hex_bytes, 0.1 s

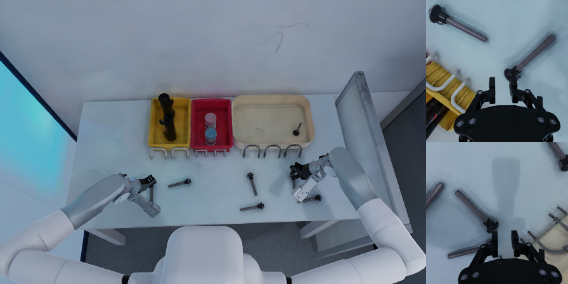R 332 1184 423, -29 94 18, -79 -34 51, 19. L -250 1198 387, 27 90 35, -74 42 -52, 20. Camera 1262, 0 90 43, 100 0 0

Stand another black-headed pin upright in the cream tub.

8577D180C85F7E373AB4C8418287DE79B8178A1B6B
